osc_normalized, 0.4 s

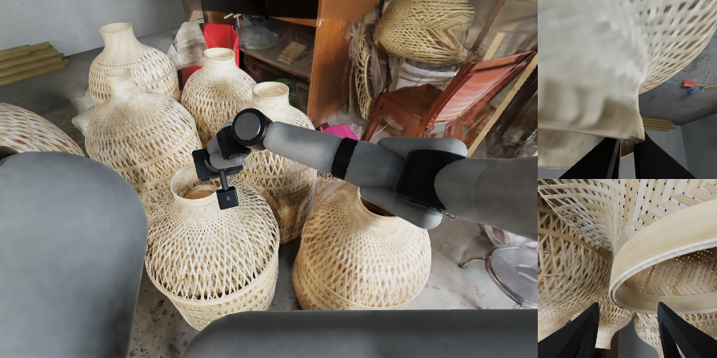R 554 188 661, 53 19 -82, -32 95 1, 46. L 395 702 931, 22 52 -82, -92 38 0, 10. Base. Camera 63 61 1127, 70 0 -71, -1 -100 0

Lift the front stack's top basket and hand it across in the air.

[-0.058, -0.348, 0.321, 0.011, -0.027, -0.105, -0.04, 0.000, 0.000, 0.000, 0.000, 0.000, 0.000, 1.00, 0.000, 0.000, 0.002]
